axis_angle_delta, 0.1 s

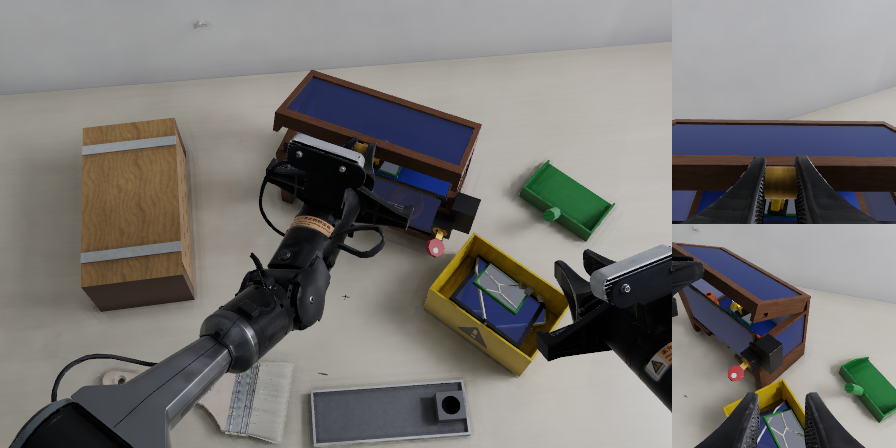R 260 -236 275, 85 22 -47, 25 -97 -1, 25. L 456 -53 213, 85 -47 -25, -48 -88 0, 16. Camera 4 33 950, 44 -6 -89, -13 -99 0

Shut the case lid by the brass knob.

right position: 0.0 0.0 0.0; gripper: 2.6
left position: -0.8 0.4 -3.2; rotation: 0.61 0.78 -0.14 3.2; gripper: 1.1
